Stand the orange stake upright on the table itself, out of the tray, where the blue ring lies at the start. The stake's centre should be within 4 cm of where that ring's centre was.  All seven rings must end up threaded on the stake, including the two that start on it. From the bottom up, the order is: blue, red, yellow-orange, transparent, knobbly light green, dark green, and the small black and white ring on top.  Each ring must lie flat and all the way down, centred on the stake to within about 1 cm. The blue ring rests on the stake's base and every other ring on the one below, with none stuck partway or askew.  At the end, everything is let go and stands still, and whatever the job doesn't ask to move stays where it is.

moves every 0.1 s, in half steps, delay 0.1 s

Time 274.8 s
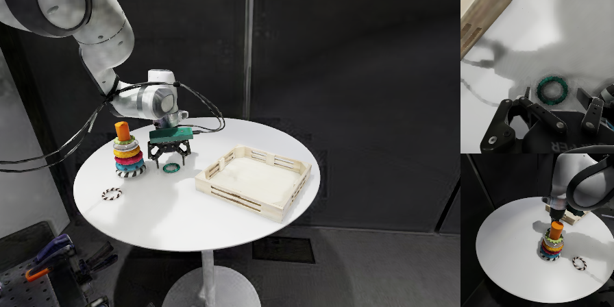C528 R446629452499600498404499473088e421493361

R500504506
R501502504
R501502504
hold
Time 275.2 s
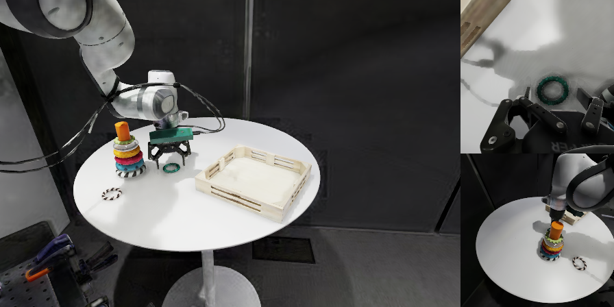C528 R446629452499600499404499473088e421493362

hold
hold
hold
hold
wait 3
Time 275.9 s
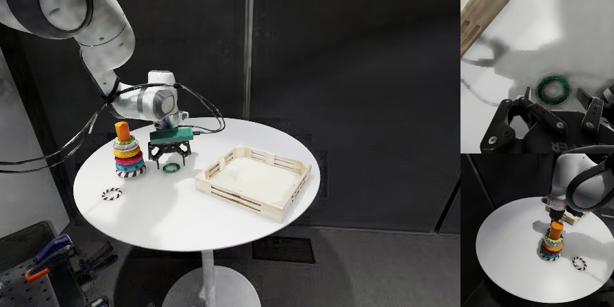C528 R446629452499600499404499473088e421493362

hold
hold
hold
hold
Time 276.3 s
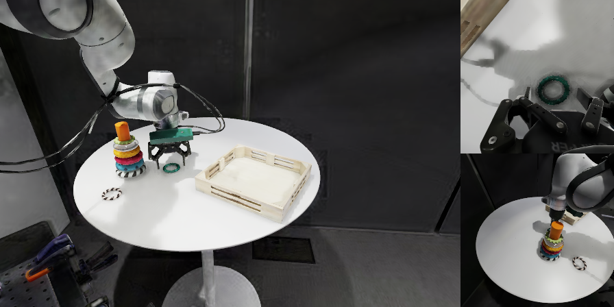C528 R446629453500600499403499474088e421493362

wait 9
R500502500
R500504500
R500504500500500500460
R500504500500500500460
R500504500500500500460
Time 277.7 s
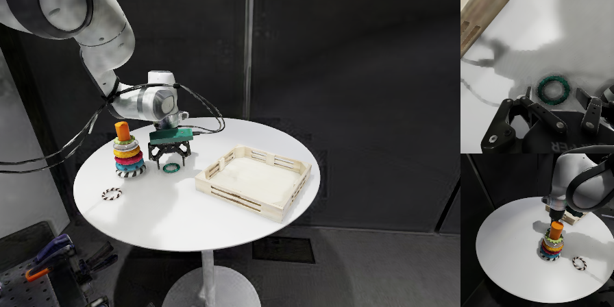C528 R446629452500600499403499474080e421493362

R499502502500500500460
R499502502500500500460
R500502500500500500460
R500502500500500500460
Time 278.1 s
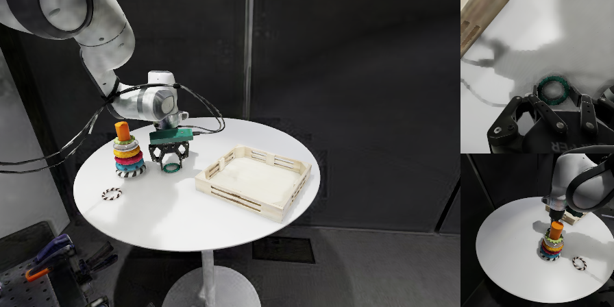C528 R446629452500600499403499474064e421493362

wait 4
R498472499
R498444499
R494408498
R487380494
R472352484
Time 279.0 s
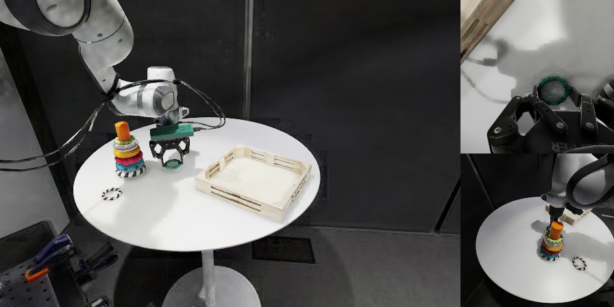C528 R447625455501600501404501474064e420491361

R458336473494502504490
R447330463494502504490
R441330457494502506490
R425340452494502506490
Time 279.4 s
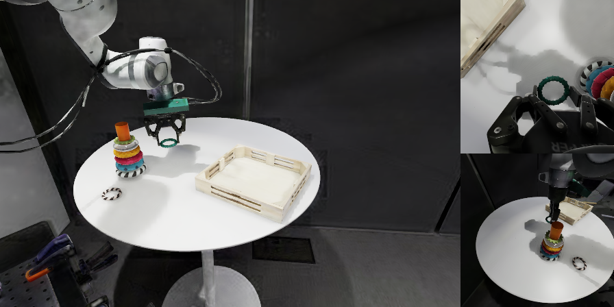C528 R444603457503600502404503474064e415481355

R413348450494502506490
R391370447494500506490
R376386443494500506490
R376416443494500504490
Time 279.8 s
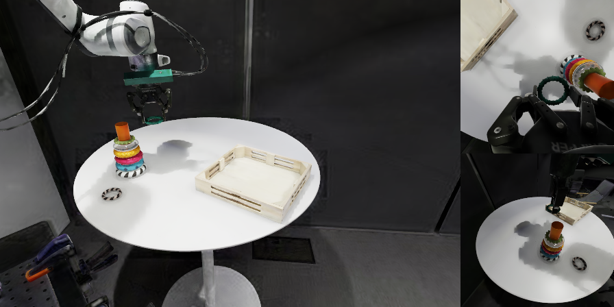C528 R435584457502600502403502474064e408471348

R388440445494502504490
R405460449494502504490
R423472453494502504490
R444478458494500504490
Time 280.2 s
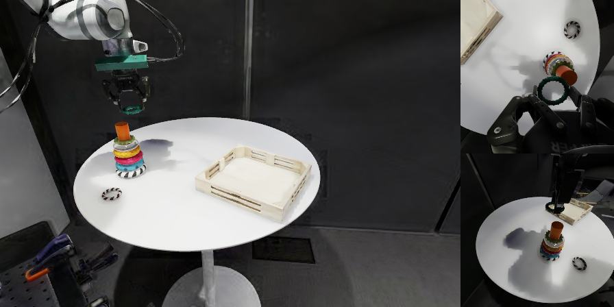C528 R418573454502600502403502474064e400465342

R460494461494500504490
R470504465494500504490
R475512466494502504490
R476512471
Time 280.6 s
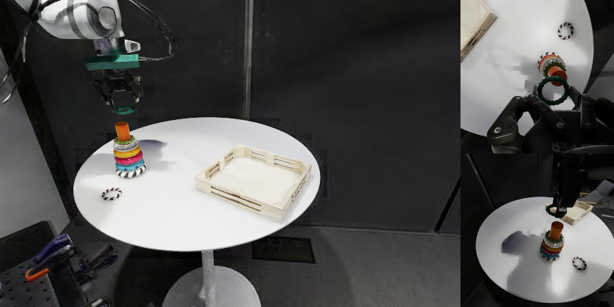C528 R413574452502600501403502474064e398463340

R478512478
R479512482
R480514485
R481514487
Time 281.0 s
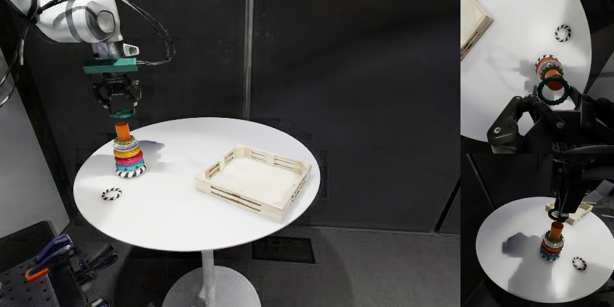C528 R412576450501600499403501475064e398463341

R483510488
R487506489
R489500490
R488498492
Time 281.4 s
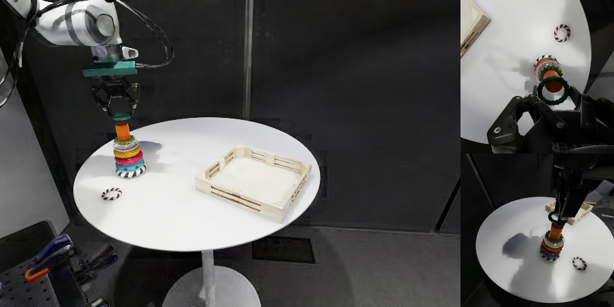C528 R411578450501600499403501475064e398464341

R490498492
R490498492
R490498492
R490498492
R490498492
R490498492
R490498492
R492496493
R496496492
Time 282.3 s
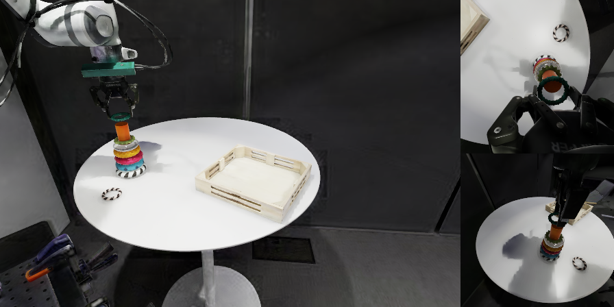C528 R410578449500600499403500475064e398464341

R500494494
R500494494
R500494494
R500494494
R500494494
R502492494
R502494494
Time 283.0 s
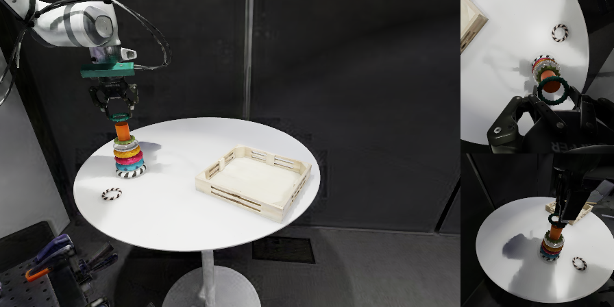C528 R410578449500600499403500475064e398463341

R503496497
R503498497
hold
hold
